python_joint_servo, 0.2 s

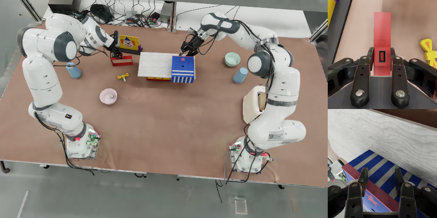R joints 8 45 22 -79 31 112 1, 569 -88 163, -39 58 -72, 5 -77 -64, 40. L joints -15 23 4 -120 -45 144 106, 587 369 97, 7 -41 -91, -98 -19 1, 24. Camera -292 -4 1190, 40 2 -92, 8 -100 2
right.servo_j([0.138, 0.787, 0.376, -1.377, 0.537, 1.963, 0.014])
right.gripper.move(0.040)
left.servo_j([-0.259, 0.394, 0.072, -2.086, -0.790, 2.511, 1.856])
left.gripper.move(0.024)

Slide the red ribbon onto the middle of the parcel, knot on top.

right.servo_j([0.141, 0.797, 0.374, -1.359, 0.533, 1.957, 0.017])
left.gripper.move(0.000)
